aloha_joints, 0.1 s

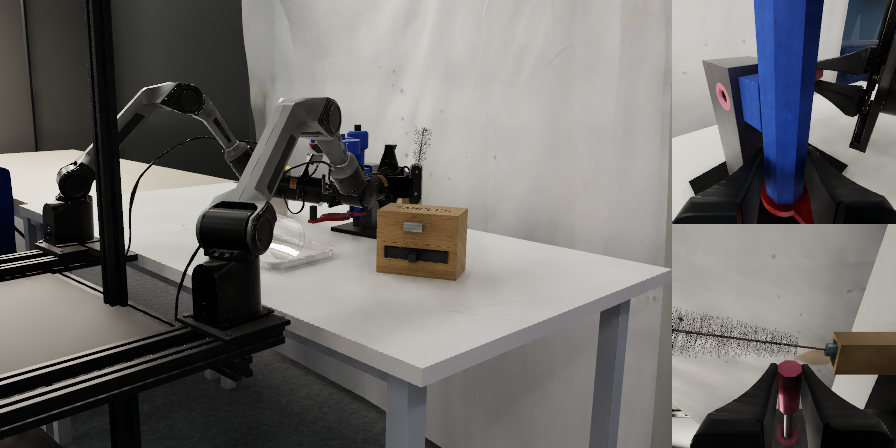R joints 18 141 -94 9 -43 85, 616 -47 132, 95 31 -1, -1 1 -100, 18. L joints -21 135 -77 26 -48 -17, 553 50 87, 79 -59 -16, -59 -80 0, 32. Camera -523 -1103 349, 65 73 -20, 75 -66 0
[-0.363, 2.362, -1.341, 0.460, -0.843, -0.305, 0.32, 0.307, 2.468, -1.638, 0.149, -0.759, 1.479, 0.18]

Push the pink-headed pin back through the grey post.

[-0.363, 2.362, -1.341, 0.460, -0.843, -0.305, 0.00, 0.313, 2.471, -1.646, 0.160, -0.754, 1.471, 0.00]
